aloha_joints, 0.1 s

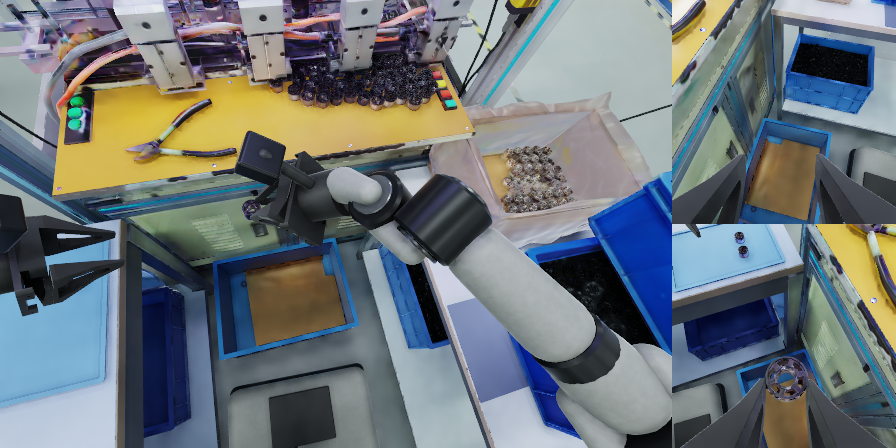R joints -14 40 -26 -126 12 43 -46, 459 -3 261, 22 75 -62, 96 -29 0, 24. L joints -25 75 -43 -104 41 -8 -46, 437 200 237, 28 -80 -53, -94 -33 1, 42. Camera 268 -40 652, 37 -14 -92, -16 -98 9
[-0.430, 1.308, -0.749, -1.814, 0.711, -0.141, -0.804, 0.46, -0.236, 0.698, -0.456, -2.198, 0.211, 0.758, -0.806, 0.27]

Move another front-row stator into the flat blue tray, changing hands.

[-0.478, 1.245, -0.728, -1.809, 0.666, -0.102, -0.928, 0.46, -0.276, 0.675, -0.520, -2.190, 0.179, 0.739, -0.852, 0.22]
